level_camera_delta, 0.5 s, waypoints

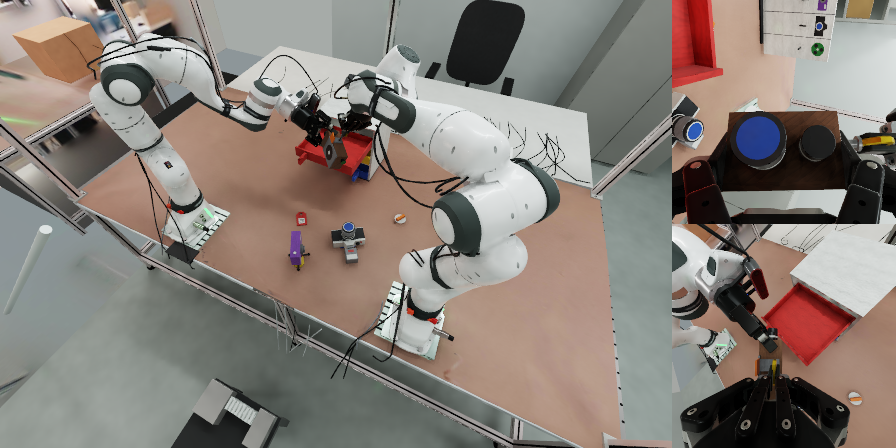R 33 623 858, -42 86 28, 89 34 31, 6. L -13 689 898, 79 37 -49, 37 -92 -11, 73. Camera 1069, 0 81 59, 100 0 0

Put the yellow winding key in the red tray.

R521478510490490504494 L500501500500500500460
